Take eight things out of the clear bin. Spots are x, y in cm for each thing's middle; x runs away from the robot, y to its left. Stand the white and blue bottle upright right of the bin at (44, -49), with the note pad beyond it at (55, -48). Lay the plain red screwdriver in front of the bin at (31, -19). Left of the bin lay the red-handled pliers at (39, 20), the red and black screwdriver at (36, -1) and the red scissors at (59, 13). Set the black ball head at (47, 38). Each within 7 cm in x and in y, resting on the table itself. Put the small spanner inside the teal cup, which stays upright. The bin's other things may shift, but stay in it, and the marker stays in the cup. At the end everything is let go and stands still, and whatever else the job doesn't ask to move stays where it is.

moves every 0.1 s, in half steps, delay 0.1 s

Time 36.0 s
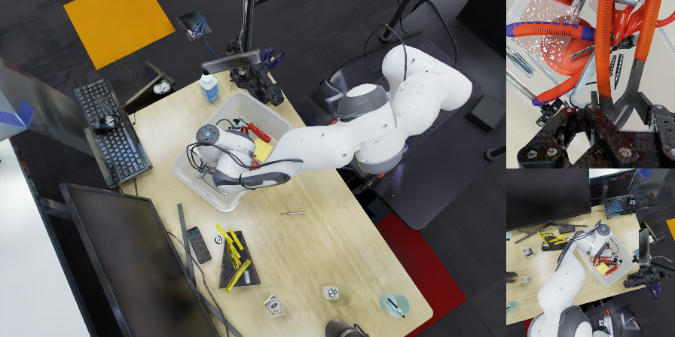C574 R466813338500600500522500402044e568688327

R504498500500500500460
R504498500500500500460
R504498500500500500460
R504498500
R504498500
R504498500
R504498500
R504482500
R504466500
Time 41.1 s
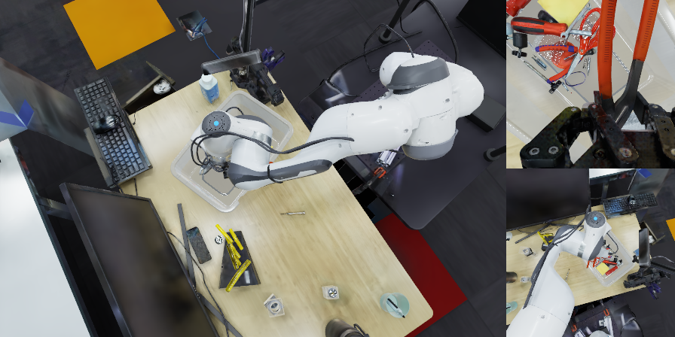C574 R477772329499600502518502402041e590664329

R610474457494510502490
R608478457494510502490
R606482457492510502490
R606486457492510502490
R606492457492510502490
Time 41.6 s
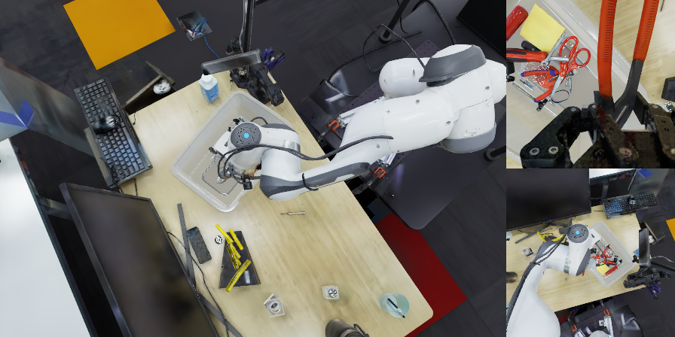C574 R494768319496600502512502401041e606656331

R606496457494510502490
R604504457494510502490
R602508457494512502490
R600516457494512502490
R596520459494512502490
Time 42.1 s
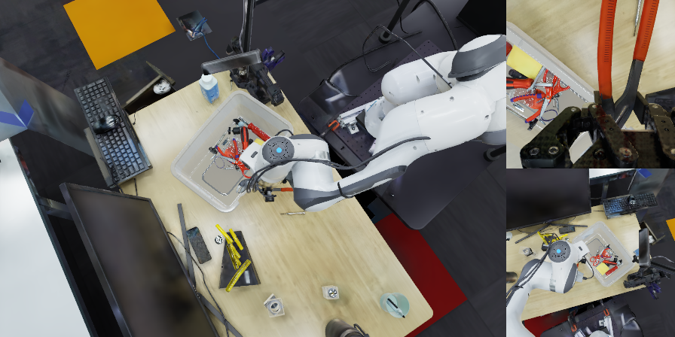C574 R509768310494600502507502400041e618652333

R592528458494512504490
R588532458492512504490
R584540462492514504490
R580546466494514504490
R571554471496514504490
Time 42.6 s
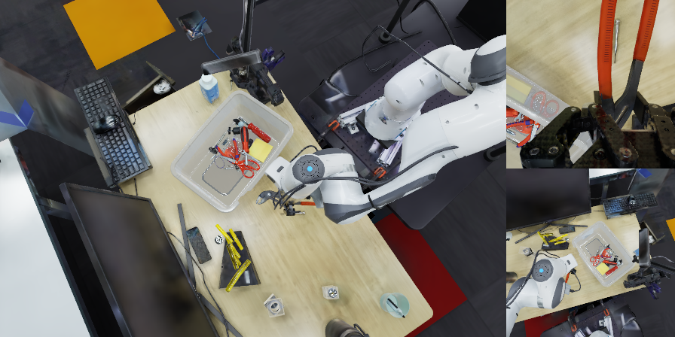C574 R525773301493600501501501400041e628652333

R565562473498514504490
R559568477500514506490
R555572479502514506490
R553572481502514508490
R551572482502514508490
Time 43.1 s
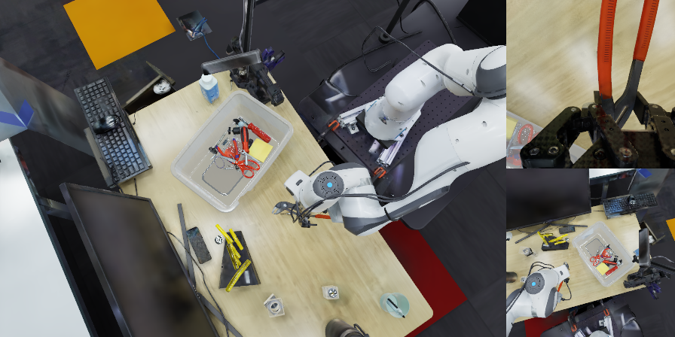C574 R538784293493600500495500400041e633654331

R549570484502514508490
R547568486502516506490
R547566486502516506490
R547564484502516506490
R549558478500514506490
